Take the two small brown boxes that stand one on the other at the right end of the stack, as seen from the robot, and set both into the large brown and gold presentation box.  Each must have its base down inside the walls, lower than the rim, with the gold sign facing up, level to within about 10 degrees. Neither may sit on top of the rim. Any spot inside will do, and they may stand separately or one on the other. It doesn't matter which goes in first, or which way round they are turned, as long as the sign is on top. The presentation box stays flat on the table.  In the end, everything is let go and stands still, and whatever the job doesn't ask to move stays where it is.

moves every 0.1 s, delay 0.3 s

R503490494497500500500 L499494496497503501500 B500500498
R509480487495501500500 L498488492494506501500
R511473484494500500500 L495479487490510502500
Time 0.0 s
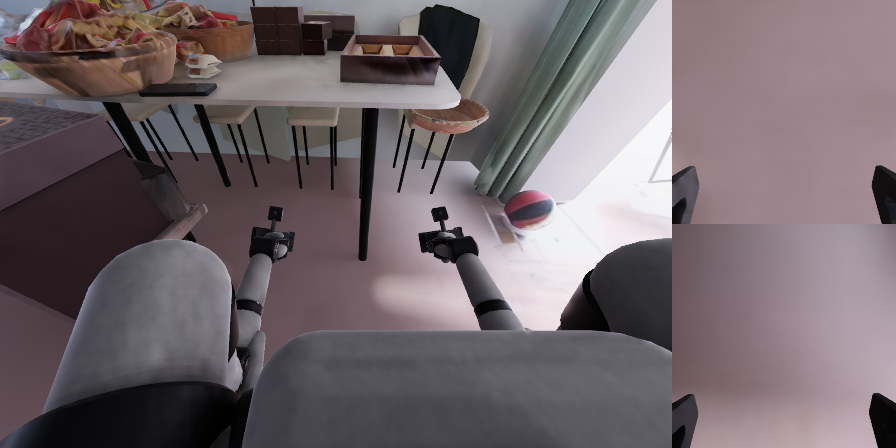C546 R590655384515567573597477500089e578602267 L446655385485566574598521500089e456602267

R513473482494500500500 L495476482486512503500
R514475479493501499500 L493470483486513504500
R512475479492501499500 L493469484487513503500
R511473481493500500500 L493471482487513503500
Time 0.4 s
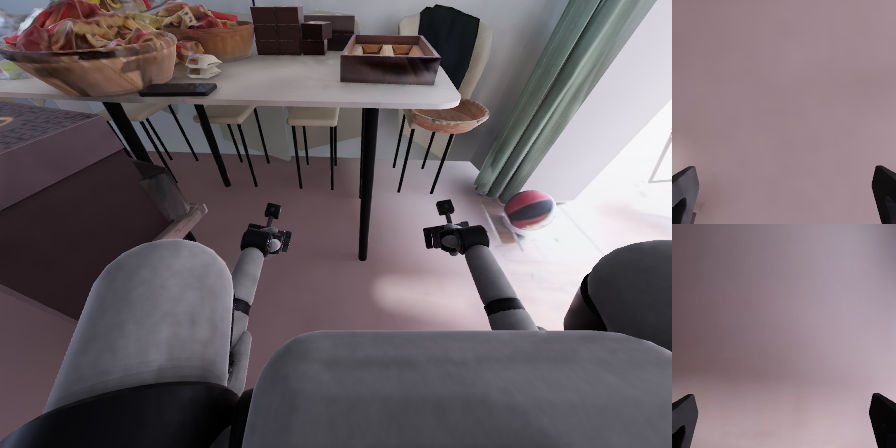C546 R591646380515571569597478502089e581601265 L444649380490574567597523489089e449600266

R513471483493500500500 L493472481486513503500
R513470484493500500500 L493471482486513504500
R511468486494500500500 L491469483487512504500
R510465489495501499500 L491468483486512504500
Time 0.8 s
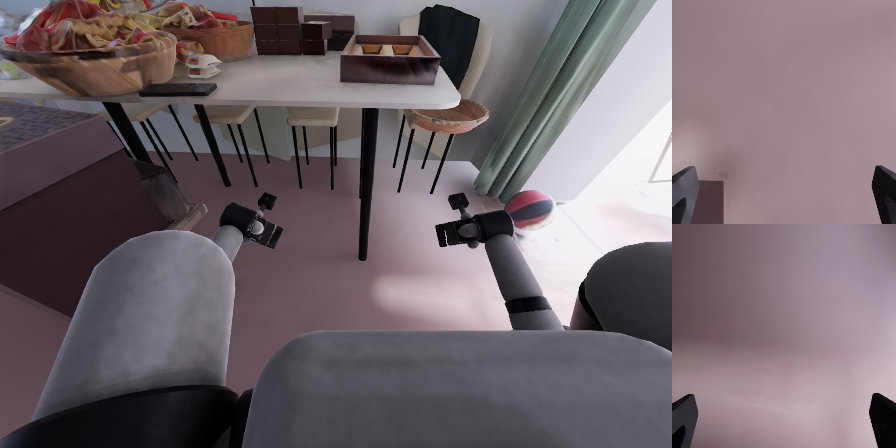C546 R595636370515579560597478504089e587599263 L442637373498585553592522467089e434589267

R509466489494501499500 L490468482486512504500
R508465491495500500500 L490466484487512504500
R515461493496501497500 L489464486487512504500
R516463493497500497500 L490463488487511504500
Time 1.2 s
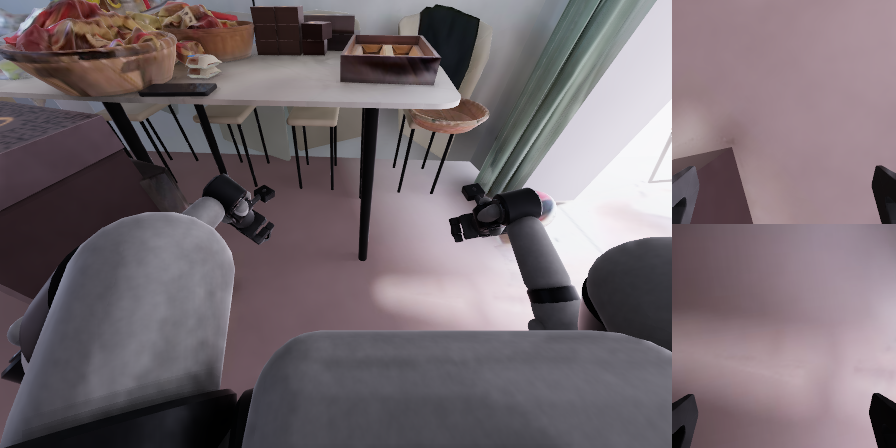C546 R598624364514585551598480507089e594594265 L440626365502594534583517447089e422570271

R510475495497502498500 L490472496493506503500
R508471496498503498500 L492466498494507503500
R508465496500500499500 L494465490488510503500
R504472496499502498500 L497471495492507502500
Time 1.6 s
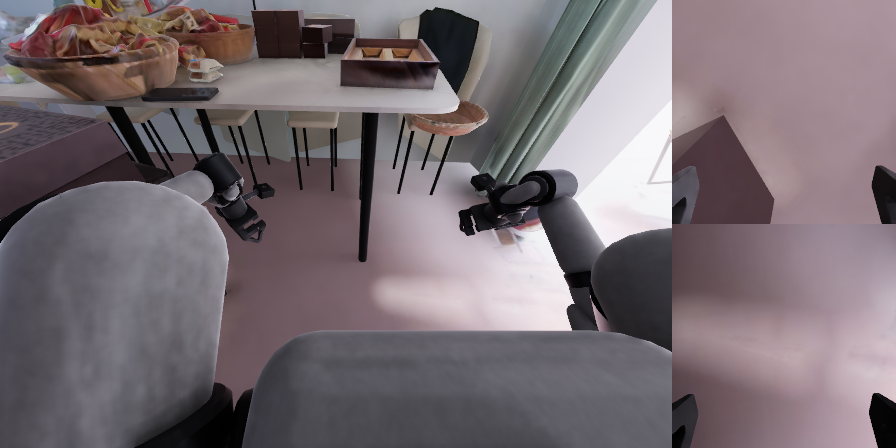C546 R601616361513588546598480509089e603586266 L438619359503599516572509431089e417551275

R506471496499503498500 L493463502495506503500
R505467495500500500500 L496456492495505501500
R503474496499502499500 L498465494498502500500
R506470497499503498500 L494456497
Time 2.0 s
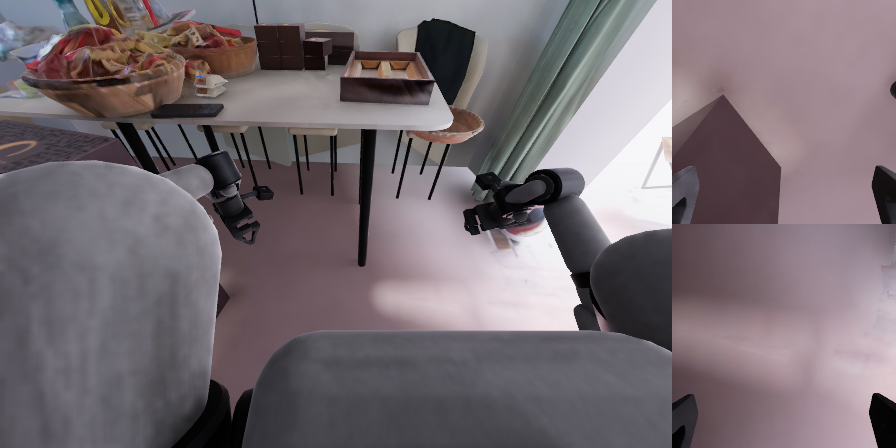C546 R603615360515587546597479509089e604585266 L436620356500600503564503423089e418544277

R504465497 L497451491
R505461498500499500500 L495442490
R506471498499502498500 L495459495
R504470499499503498500 L496460496
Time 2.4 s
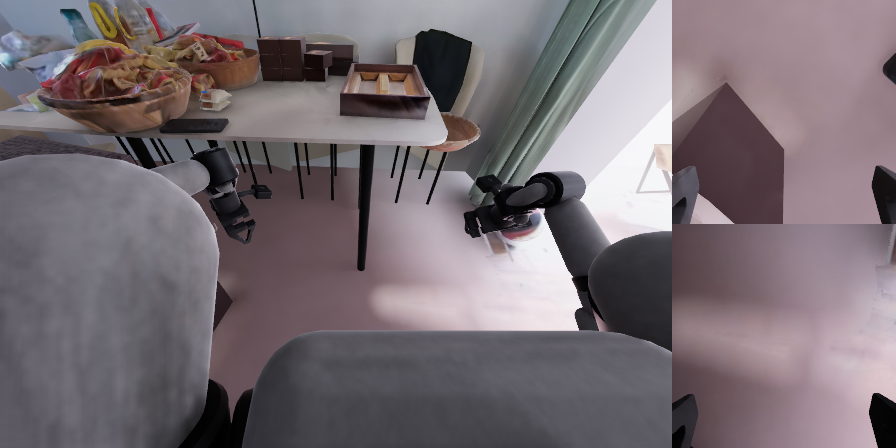C546 R603616358514588546598480509089e604586265 L435616354499600501562501421089e417540277

R504464500501501499500 L499453493
R503474499499502499500 L498463496
R504471499499503498500 L497457500
R506464500501501499500 L498451496
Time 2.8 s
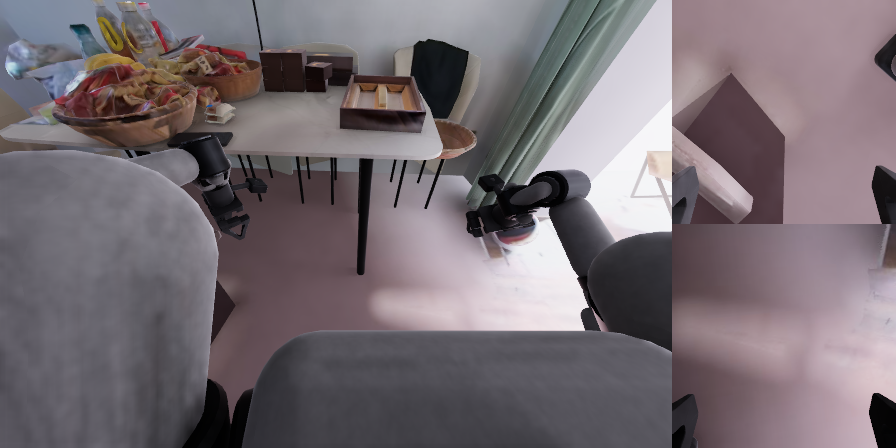C546 R604615358514588546598480509089e605585264 L433609353499600501561501421089e416536274

R503473499499502499500 L498463497
R504471499499502498500 L496457500
R505464500500502498500 L497452497
R505460500501500499500 L495440499
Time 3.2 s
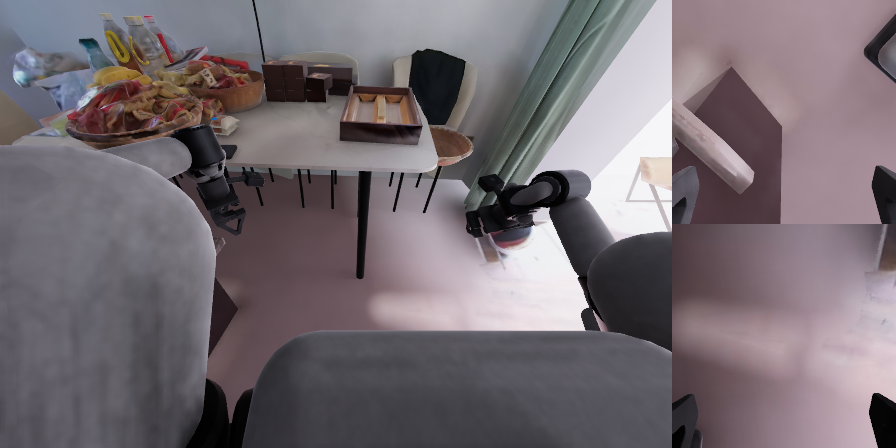C546 R604615358513588546598480509089e605585264 L433603352499600501561501421089e416532273

R503471499499502499500 L495457502
R505469500499503498500 L494459501
R505464501501501499500 L495454498
R504473500499502498500 L495462501
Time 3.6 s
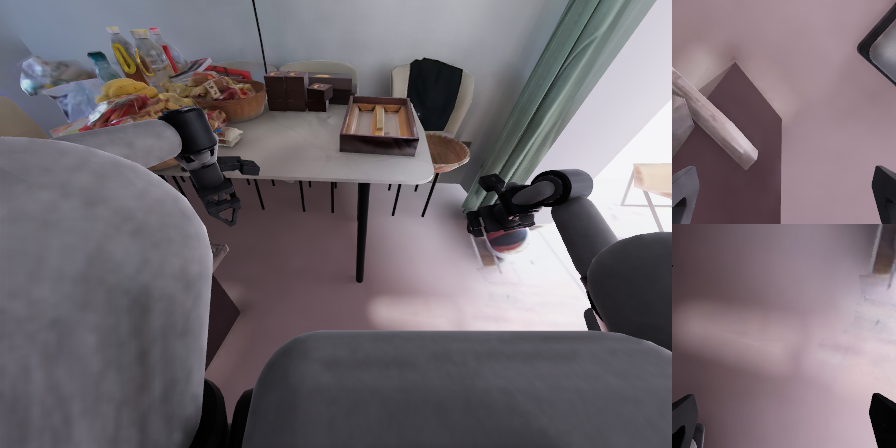C546 R604614358513588546598480510089e606584264 L432596353500600501562501421089e416528272

R504471499499503498500 L492457503
R505463499500503498500 L491452501
R504459500501499500500 L487441503
R503471500499502499500 L490457504
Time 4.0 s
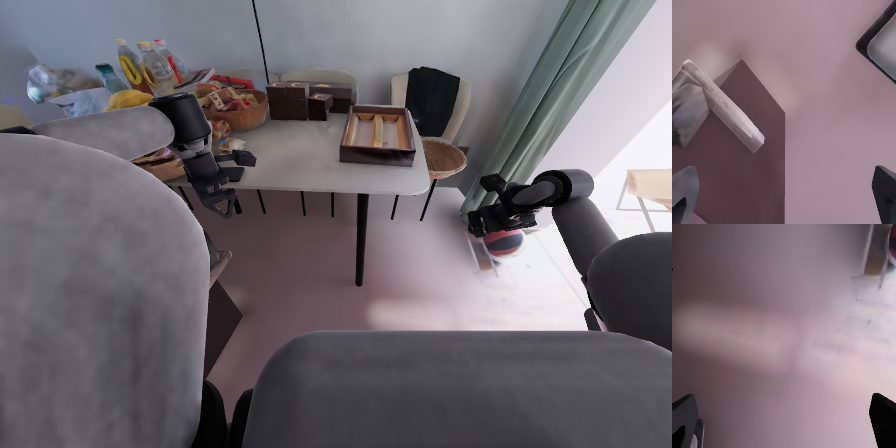C546 R605615358514588545598480509089e606584264 L431591353500600501561501421089e416525272

R504470500499503498500 L490460504
R504464501501501499500 L488454503e505456500
R503473500499502499500 L491464503e504460501
R503471499499503498500 L494456506
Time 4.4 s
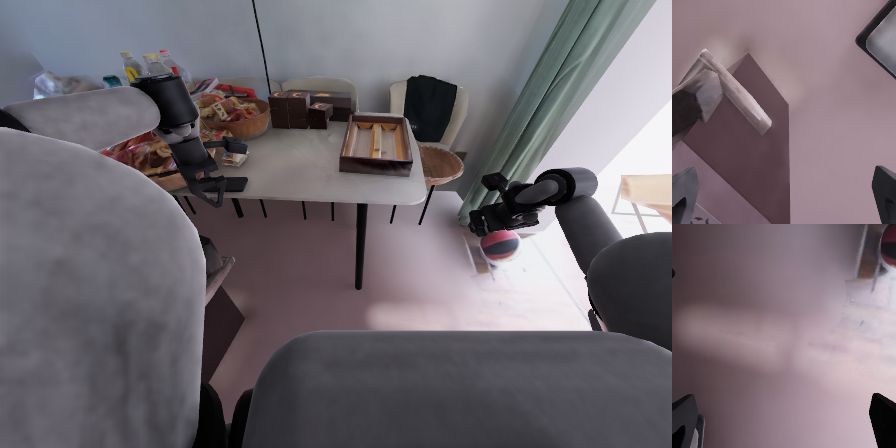C546 R605613358514588546598480509089e606584264 L427584355499600501562501421089e417522271

R505463500501501499500 L493451505
R503472500499502499500 L493463503
R504485500499503498500 L496481502
R505493500500503498500 L499497499
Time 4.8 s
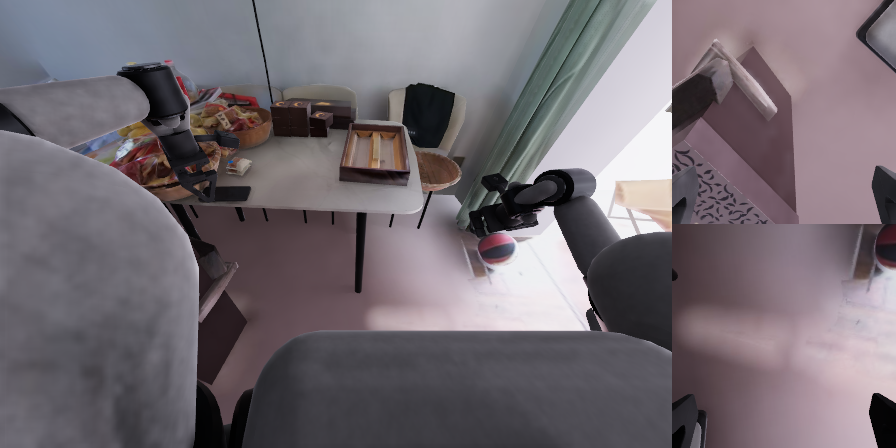C546 R605614358513588545598480509089e606584264 L423580356499600500562501421089e418520271

R501496500 L500501498
R503499500
R503500500
R502500500
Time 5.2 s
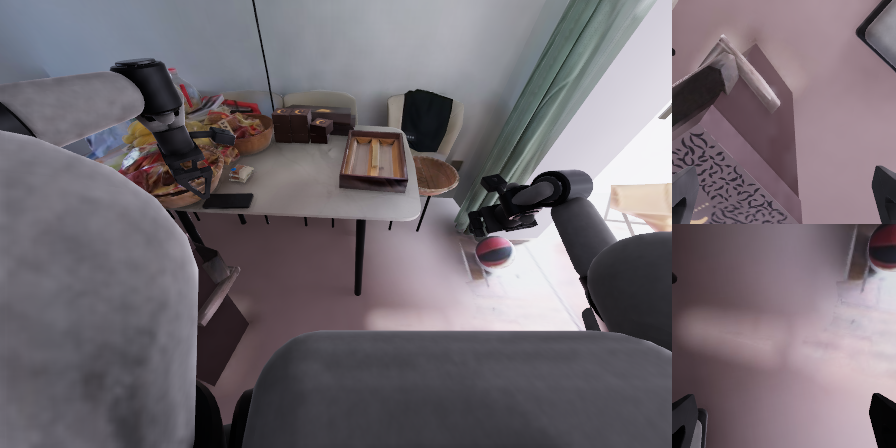C546 R606615358515588545598479508089e605585264 L421580357499600501562501422089e418519271

hold
hold
hold
hold
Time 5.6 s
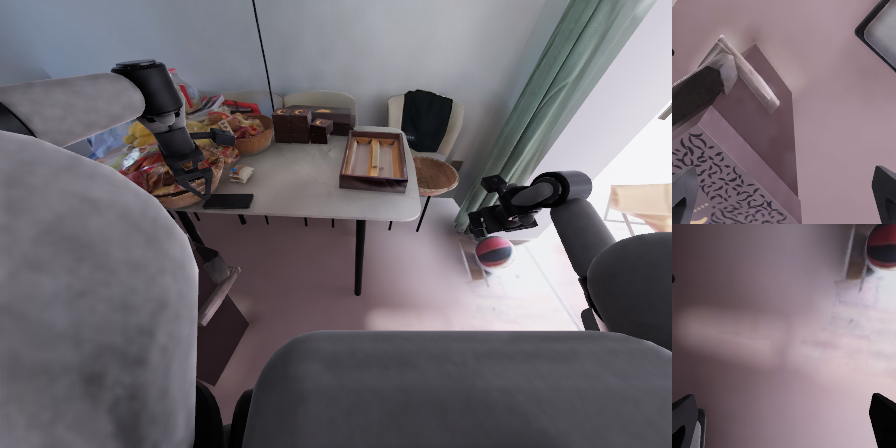C546 R606615358516588545597479507089e605585264 L421580357499600500562501422089e418519272

B504503496
B508506492
B512509490
B514512488
B515513488
B515513487
B515513487
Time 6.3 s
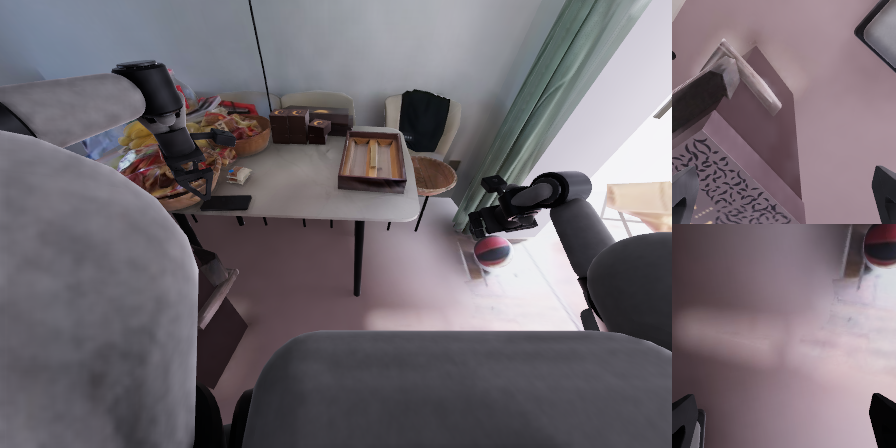C546 R606615358516588545597479507089e605585264 L422581357499600500562501421089e418519272

B515512487
B514512487
B514512488
B514512488
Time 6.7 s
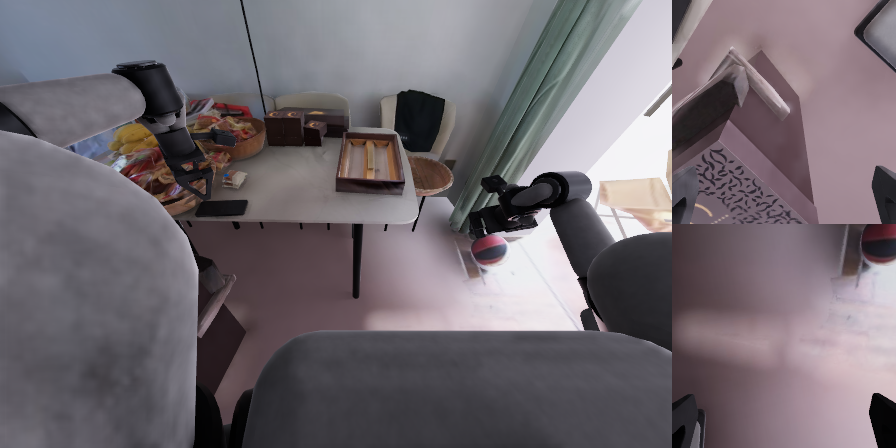C546 R606615358516588545597479507089e605585264 L422581357499600500562501421089e418519272

B515513488
B515513487
B515513487
B515513487
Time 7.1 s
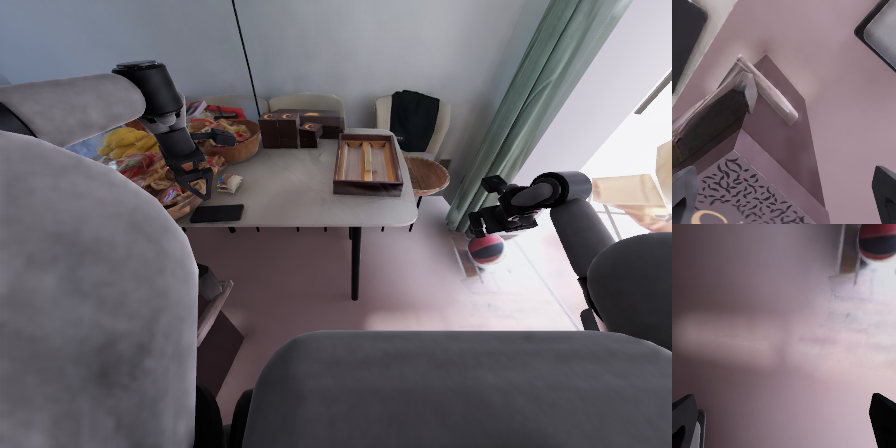C546 R606615358516588545597479507089e605585264 L422581357499600500562501421089e418519272

B515513488
B515512488
B515512487
B515512487
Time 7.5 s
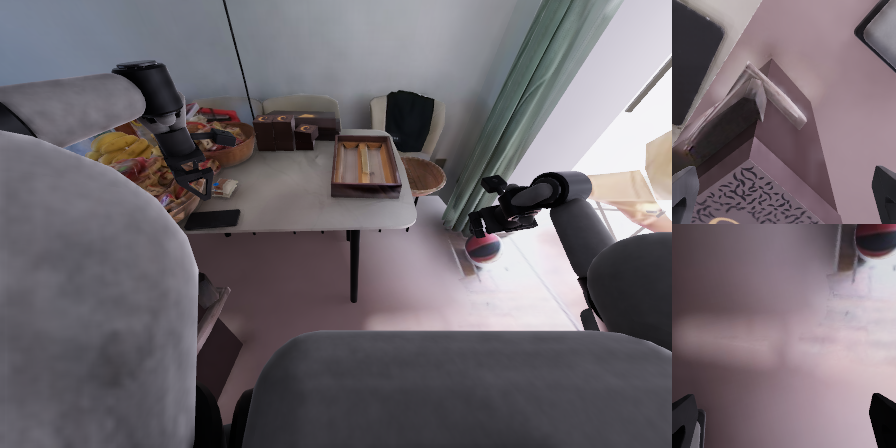C546 R606615358516588545597479507089e605585264 L422581357499600500562501421089e418519272

B514513487
B514513488
B514513488
B515513488
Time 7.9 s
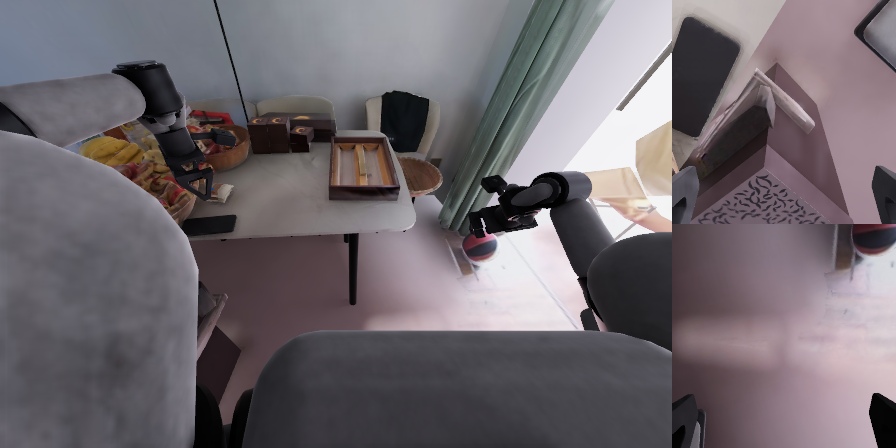C546 R606615358516588545597479507089e605585264 L422581357499600500562501421089e418519272

B515513487
B515513487
B515512487
B515512487
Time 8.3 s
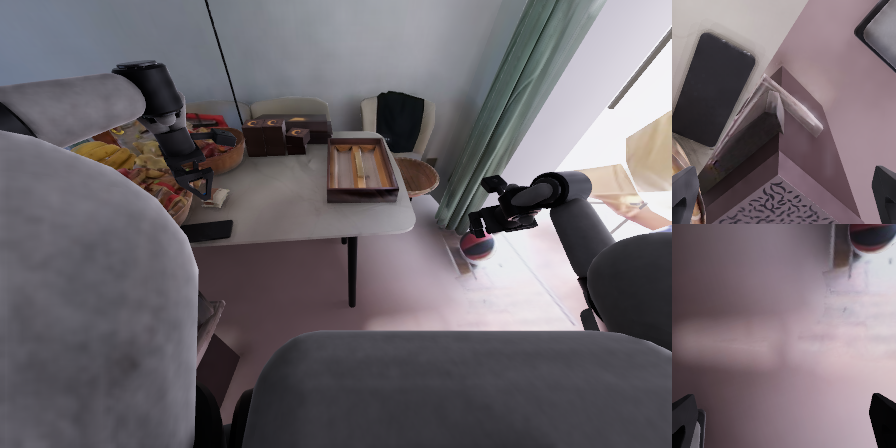C546 R606615358516588545597479507089e605585264 L422581357499600500562501421089e418519272

B515512488
B514513488
B514513488
B514513487
